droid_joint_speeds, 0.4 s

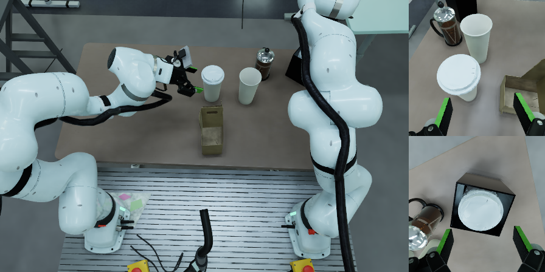R joints -129 -29 114 -89 27 100 5, 635 -418 206, 0 0 -100, -35 -94 0, 89. L joints -81 -24 44 -143 -58 160 95, 437 48 206, 22 -76 -61, -96 -27 -1, 89. Camera -249 10 1164, 43 1 -90, 3 -100 0

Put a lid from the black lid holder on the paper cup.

[0.00, -0.01, 0.00, 0.00, 0.00, 0.00, 0.00, 0.00, -0.37, 0.03, 0.47, 0.05, -0.56, 0.00, 0.66, 0.01]
